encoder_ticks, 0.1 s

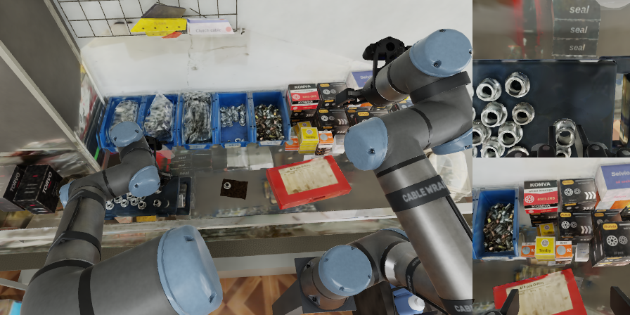R joints -73 -53 -113 -77 81 17, 371 -343 410, 47 -1 -88, -3 -100 0, 87. L joints -68 -72 -141 -56 90 23, 328 264 85, 0 -1 -100, -2 -100 1, 22. Camera -133 5 964, 54 -3 -84, -6 -100 -1
1220,1444,767,1168,2972,2239,87,1276,1224,443,1406,3071,2312,22

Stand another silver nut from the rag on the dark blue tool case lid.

1220,1444,767,1168,2972,2239,87,1276,1223,440,1408,3072,2312,0
